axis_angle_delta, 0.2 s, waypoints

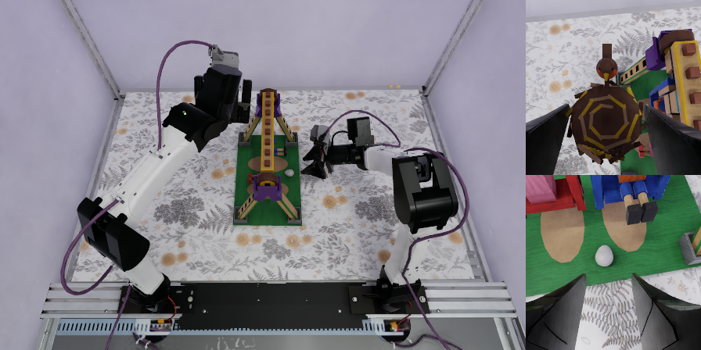R 384 -104 70, 16 92 -37, 99 -17 0, 45. L 416 117 300, 88 -1 -48, -6 -100 -8, 77. Camera -169 11 944, 51 1 -86, 1 -100 -1

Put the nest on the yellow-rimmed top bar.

right position: 0.1 -0.1 0.0; rotation: -0.15 0.14 0.98 0.5
left position: -1.0 -4.0 2.0; rotation: -0.70 -0.68 -0.20 5.7; gripper: 3.7
